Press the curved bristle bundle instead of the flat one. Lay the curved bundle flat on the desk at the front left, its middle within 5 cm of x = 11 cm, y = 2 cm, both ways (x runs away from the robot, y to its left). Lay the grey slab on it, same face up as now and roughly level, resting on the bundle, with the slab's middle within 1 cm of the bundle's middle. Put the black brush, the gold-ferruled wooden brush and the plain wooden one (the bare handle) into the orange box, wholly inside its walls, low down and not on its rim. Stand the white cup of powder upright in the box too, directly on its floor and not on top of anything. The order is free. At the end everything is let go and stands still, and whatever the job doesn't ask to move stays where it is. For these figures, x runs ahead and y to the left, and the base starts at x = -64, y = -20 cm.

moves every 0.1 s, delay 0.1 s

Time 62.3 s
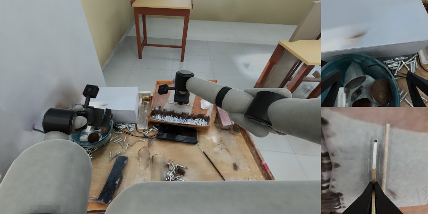C546 R526641391504598519517481597006e560563308 L440624357514572568598499481089e441601245

R499501500501500500514
hold
hold
hold
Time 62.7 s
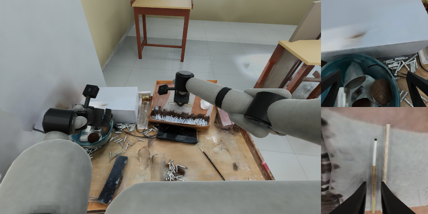C546 R526642391504598519517480597019e560563308 L440624357514572568598499481089e441601245

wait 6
R500495500
R500490500
R500482498
R506477495
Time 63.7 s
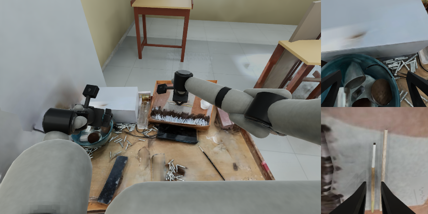C546 R524639390503598521516479596019e563562307 L440624357514572568598499481089e441601245

R509477488499494500511
R511480481498487500511
R518490472497480499507
R522495468497475499500
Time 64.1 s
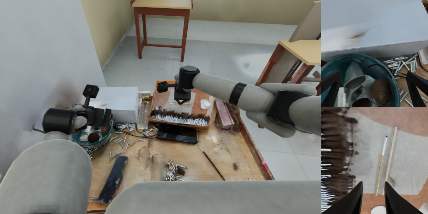C546 R525631383498598520498480598029e575558305 L440624357514572568598499481089e441601245

R524499462496471498500
R525499460496469498500
R523498459496468498500
R524498460496468497500
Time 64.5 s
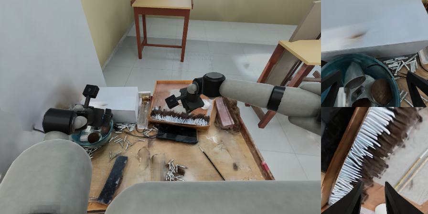C546 R532632367492599513454485588029e593552297 L440624357514572568598499481089e441601245

R523498460497468497500
R521497461498467497500
R521497461499467496500
R521496462499468496500
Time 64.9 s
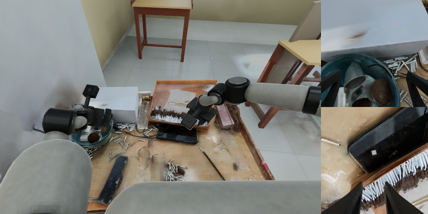C546 R539632349491600505418490556029e602543290 L440624357514572568598499481089e441601245

R520496461499468497500
R520496462500467496500
R520498461500467496500
R518498461500467496500
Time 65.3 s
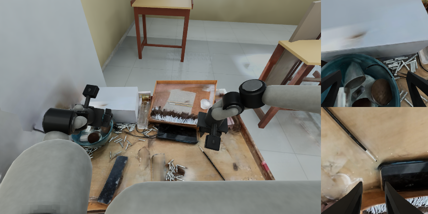C546 R545632332494600500401494511029e607537285 L440624357514572568598499481089e441601245

R517504465500469496500
R515511469500471497500
R511518480500477497500
R507522486500481498500
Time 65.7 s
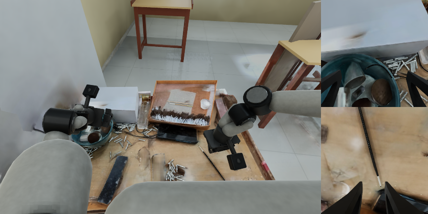C546 R551636321499600500405499470029e608536283 L440624357514572568598499481089e441601245

R502519492500486499500e499517503
R499515495499490499500e498515503
R499507499499495500500
hold
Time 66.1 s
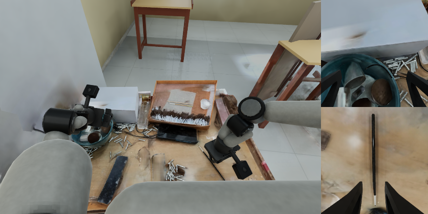C546 R552642318500600500411500455029e608540283 L440624357514572568598499481089e441601245

R502499502
R502500501
R502500501
hold
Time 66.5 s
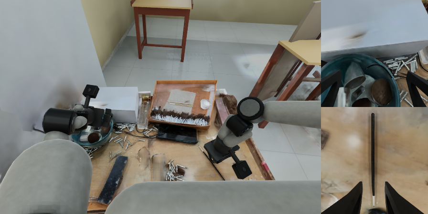C546 R552642318500600499411500455029e608541284 L440624357514572568598499481089e441601245

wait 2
R500505500
R500510500
R499517499
R499521499
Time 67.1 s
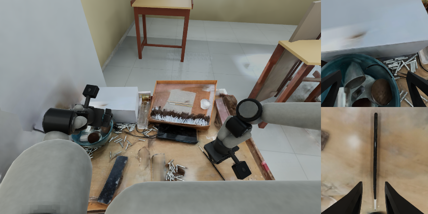C546 R553646318501600499411501455029e607543284 L440624357514572568598499481089e441601245

R498517500
R497512500
R497505501
R498501501
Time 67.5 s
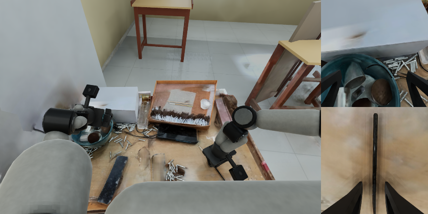C546 R552652318501600499411500455029e606547285 L440624357514572568598499481089e441601245

R499499500501500500470
R499499501501500500470
R500500501500500500484
R500499500
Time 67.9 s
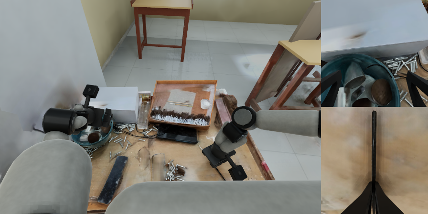C546 R552652318501600499411501455004e606547285 L440624357514572568598499481089e441601245

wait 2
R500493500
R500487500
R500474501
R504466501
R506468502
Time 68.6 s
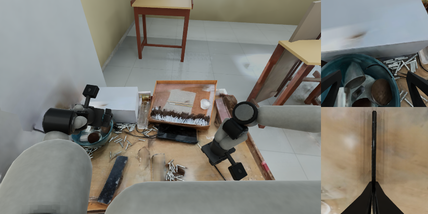C546 R550643319499600499411499454000e607543285 L440624357514572568598499481089e441601245

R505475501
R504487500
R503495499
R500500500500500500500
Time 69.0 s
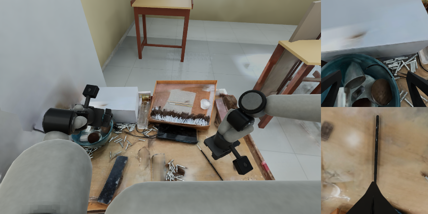C546 R551637319499600500411500454000e608538284 L440624357514572568598499481089e441601245

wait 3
R501500500500500500530
R501499500500500500530
R501500499500500500523
R500500500500500500505
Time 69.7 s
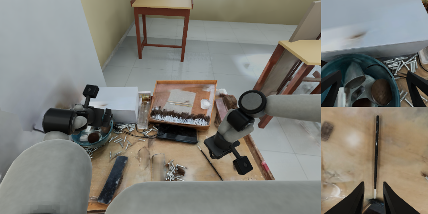C546 R551637319499600500411500454028e608538284 L440624357514572568598499481089e441601245

hold
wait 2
R499504500
R498509500500501499500
R498519501
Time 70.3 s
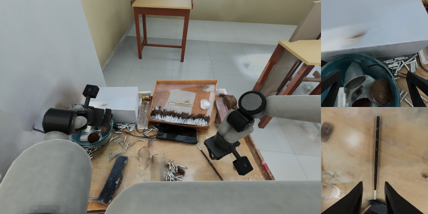C546 R551639319500600500411500455028e608540284 L440624357514572568598499481089e441601245

R495525503500502499500
R495526501
R496523500
R498516500
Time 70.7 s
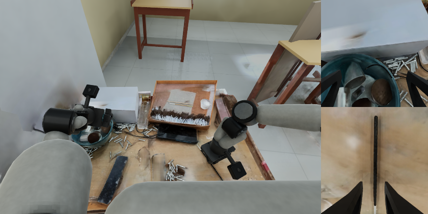C546 R551649319502600500410501456028e606545286 L440624357514572568598499481089e441601245

R498511500
R497505502
R498501502
R498501502500500501471
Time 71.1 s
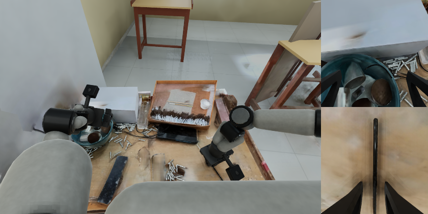C546 R551652319501600499410501456028e605548286 L440624357514572568598499481089e441601245

R499502502500500500471
R501502502501500499484
hold
hold
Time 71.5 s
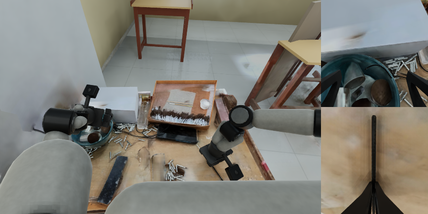C546 R550652319500600499410500456004e605548286 L440624357514572568598499481089e441601245

R500500502
R500494502
R500488502
R500475502
R502464503
R504467504
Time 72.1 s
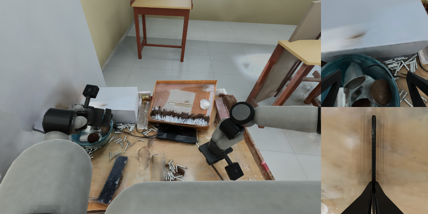C546 R549644319500600500410500456004e606544286 L440624357514572568598499481089e441601245

R504474502
R503486500
R502493500
R502498499
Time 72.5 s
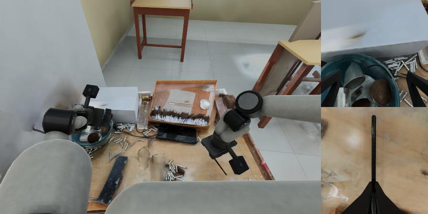C546 R549638320500600501410500456004e607539285 L440624357514572568598499481089e441601245

R502498499
R502498500
R502497500
R501497500
R501498500
hold
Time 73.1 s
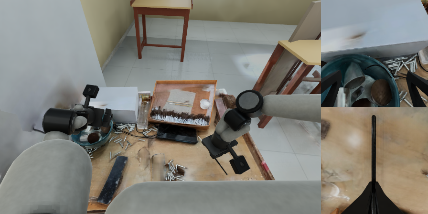C546 R550638320501600501410501456004e607539285 L440624357514572568598499481089e441601245

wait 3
R500495500500504501496
R500492501499507501496
R499486507500513501496
R497482512501518501496
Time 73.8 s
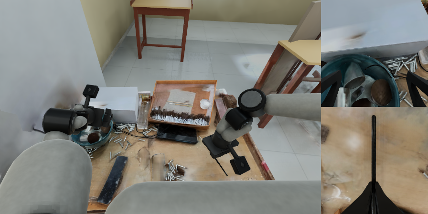C546 R549635319499600498406499465004e608537284 L440624357514572568598499481089e441601245

R494485523501524502496
R491491532500529503496
R489496540501533503496
R484499540501534503496
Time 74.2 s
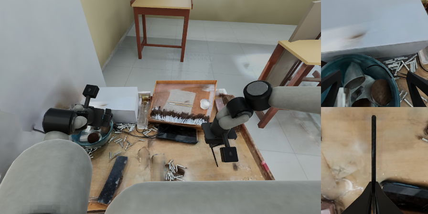C546 R547630331496600500400496505004e608536284 L440624357514572568598499481089e441601245

R481502538500534504496
R482503538500534504496
R482502538501534503496
R482502538502534503496
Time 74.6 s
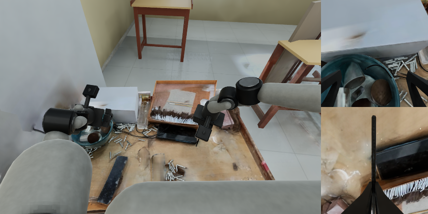C546 R541630347493600505415492553004e604542289 L440624357514572568598499481089e441601245

R481502538502534503496
R481502538502534503496
R479502538502534503496
R478502537502534503496
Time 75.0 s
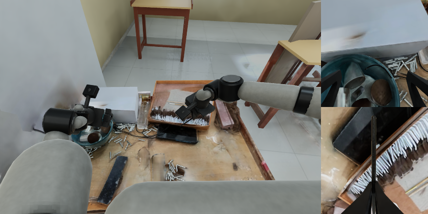C546 R535630364495599513452486587004e596550295 L440624357514572568598499481089e441601245

R479502535503533503496
R478502534503531502496
R480503532503528502496
R480503530503526501496
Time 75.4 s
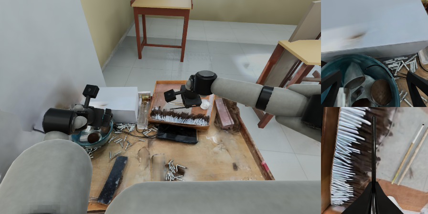C546 R529631378500598518496482598004e581558303 L440624357514572568598499481089e441601245

R484510523502519501496
R485517518502513501496
R490523510501506500496
R494525504
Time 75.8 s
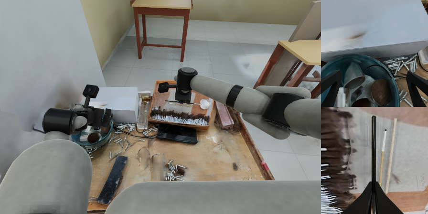C546 R526636386504598520516480597004e568563306 L440624357514572568598499481089e441601245

R496519501
R498513501
R498506501
R498502501
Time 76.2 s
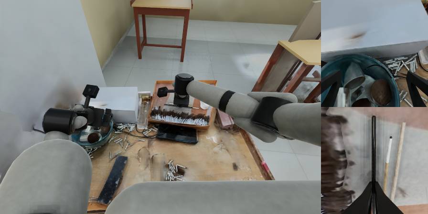C546 R525642387504598519516481597004e564565306 L440624357514572568598499481089e441601245

R498500501501500500516
R498500501501500500516
R498500501501500500513
hold
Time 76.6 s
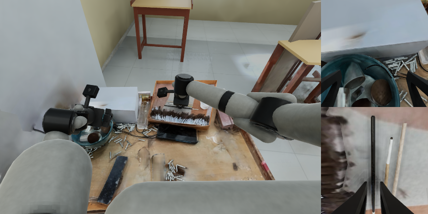C546 R525642387504598520516480597018e564565306 L440624357514572568598499481089e441601245

hold
hold
hold
hold
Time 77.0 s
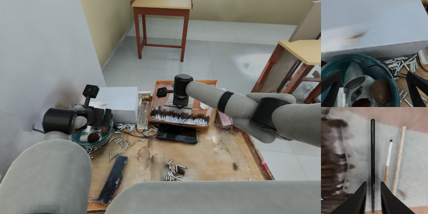C546 R524642387503598520516480597018e563566306 L440624357514572568598499481089e441601245

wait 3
R500495500500501500512
R500491500500501500512
R501481499500500500507
R502472499
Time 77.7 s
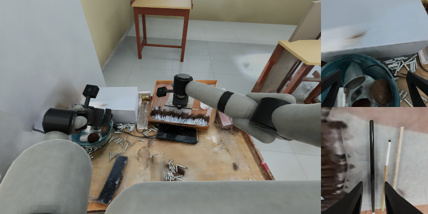C546 R523639387503598521516479596029e565564306 L440624357514572568598499481089e441601245

R511466495
R517464488
R529470475499501499540
R539476466499501499540
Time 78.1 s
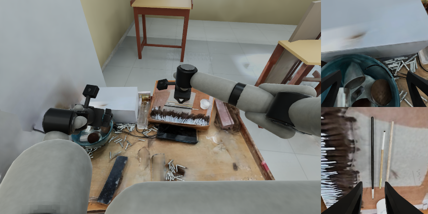C546 R526625382502598522516478596042e576559304 L440624357514572568598499481089e441601245

R549487457498501499540
R554493452498501499528
R551497453498502499516
R547500454498502498506
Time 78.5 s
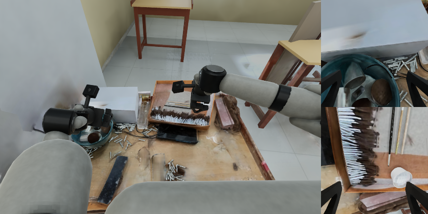C546 R543620365501598522516479596088e596554295 L440624357514572568598499481089e441601245

R538499462
R532498468
R524499476
R518499483
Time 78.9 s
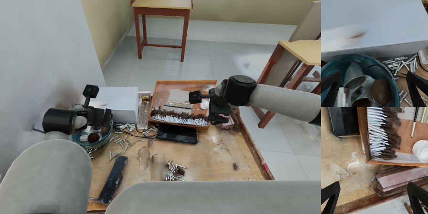C546 R556619353503598521516479596088e607551285 L440624357514572568598499481089e441601245

R509500491
R504500495e502492498
R501500497e501493500
R502498499
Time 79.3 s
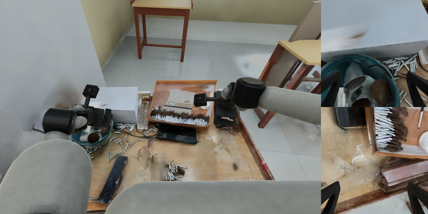C546 R557619351502598520517479596088e610549282 L440624357514572568598499481089e441601245

R503499499
R503500499
R502500499
hold
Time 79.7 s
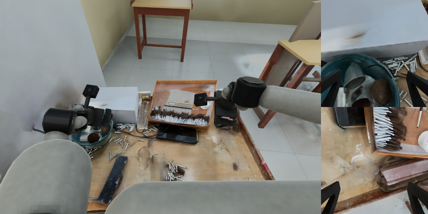C546 R557619351503598520517479596088e610548282 L440624357514572568598499481089e441601245

hold
hold
hold
hold
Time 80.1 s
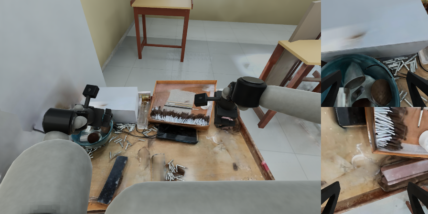C546 R557619351503598520517480596088e610548282 L440624357514572568598499481089e441601245

hold
hold
hold
hold
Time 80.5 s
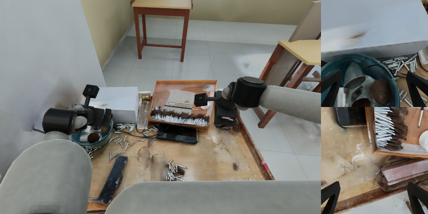C546 R557619351503598520517480596088e610548282 L440624357514572568598499481089e441601245

hold
hold
hold
hold
